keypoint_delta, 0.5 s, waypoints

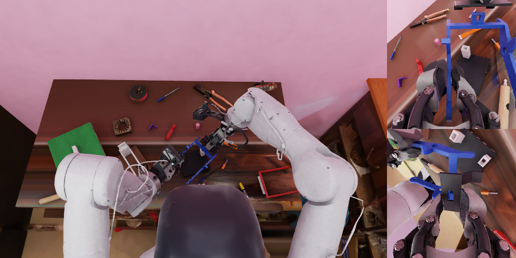R 74 912 385, -48 86 -20, 52 46 72, 25. L -38 948 359, 59 35 73, 69 25 -68, 6. Camera 1111, 1 90 45, 100 -1 0

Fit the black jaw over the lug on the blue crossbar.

R500504503506507516478485480 L501499499495499505504502497
